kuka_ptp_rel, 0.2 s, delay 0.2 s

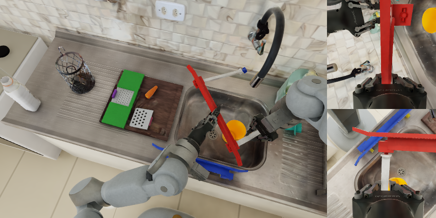R joints 69 70 -116 89 50 14 -63, 475 -135 276, -7 13 -99, 71 70 5, 19. L joints 46 -63 9 -133 86 20 64, 517 5 346, 91 -36 -22, -9 35 -93, 22. Camera 173 102 1025, 40 11 -91, 27 -96 0

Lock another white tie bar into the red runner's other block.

R: PTP_REL {A1 0.11, A2 -0.08, A3 -0.02, A4 0.13, A5 0.00, A6 -0.02, A7 0.00}
R: GRIP(0.0)
L: GRIP(0.0)
